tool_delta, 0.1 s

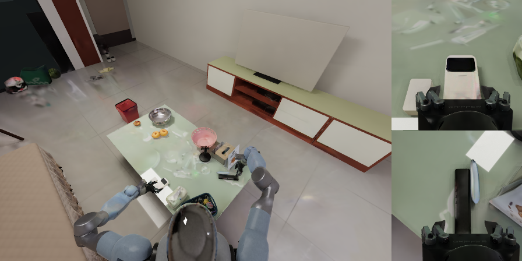R 344 1243 703, -19 98 3, 11 -1 99, 74. L -294 1319 622, 50 70 50, 71 0 -71, 78. Camera 1340, 0 72 69, 100 -1 0

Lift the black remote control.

R501499503500500500499 L499501499500500500501
